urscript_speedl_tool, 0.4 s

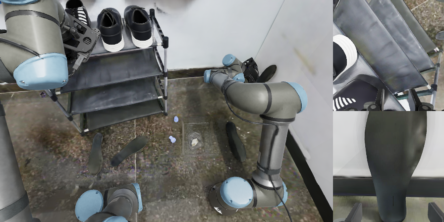R 598 867 856, 79 61 6, 10 -3 -99, 88. L -289 347 471, -19 83 52, -41 41 -81, 35. Camera 1007, -1 82 57, 100 1 0

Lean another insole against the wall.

speedl(in_tool([-0.008, 0.010, -0.004, 0.02, -0.05, 0.08]), a=5) # right
rq_move(1) # right
speedl(in_tool([0.000, 0.000, 0.000, 0.00, 0.00, 0.00]), a=5) # left
rq_move(153) # left
